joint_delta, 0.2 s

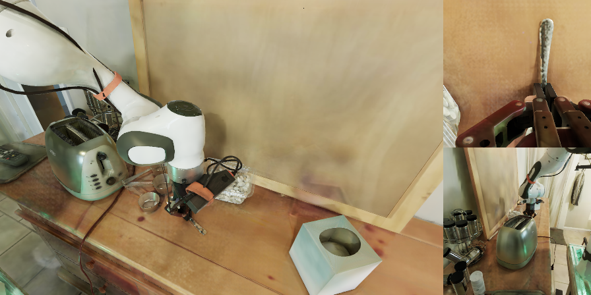R joints 5 17 -43 -130 19 140 -127, 417 -328 13, 0 0 -100, -97 23 0, 6. Camera 95 -571 544, 74 34 -58, 46 -89 6

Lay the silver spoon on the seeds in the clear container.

R506493494507486487517494
